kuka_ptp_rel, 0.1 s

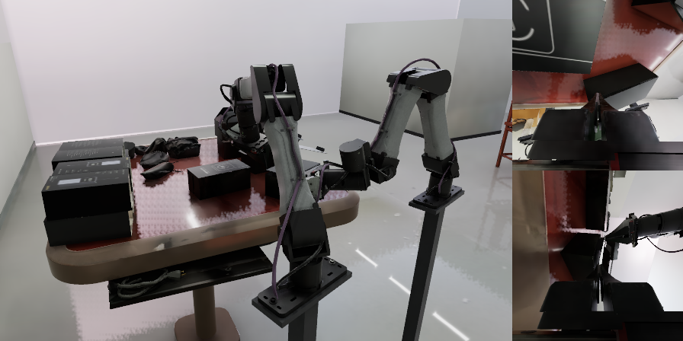R joints 75 115 43 54 53 -74, 258 36 86, 92 34 -18, 18 3 98, 0. L joints -26 127 114 -63 12 -33, 389 60 88, 11 -29 -95, 8 -95 29, 0. Camera -371 769 469, 70 -62 -36, -67 -74 -1

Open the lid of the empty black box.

R: PTP_REL {A1 0.06, A2 0.29, A3 0.20, A4 0.10, A5 0.35, A6 -0.13}
L: PTP_REL {A1 0.03, A2 0.02, A3 -0.06, A4 0.06, A5 0.01, A6 0.03}
